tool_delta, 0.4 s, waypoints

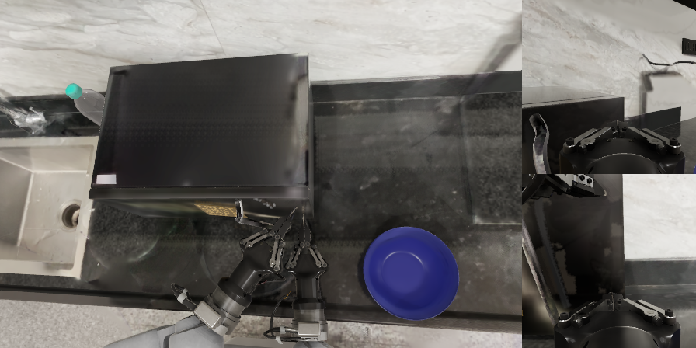R -48 811 128, -2 1 100, 100 1 2, 0. L -57 674 121, 61 0 79, 79 0 -61, 0. Camera 885, -17 95 27, 98 17 0

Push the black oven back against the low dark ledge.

R501499491500501500500 L500507488500500500500
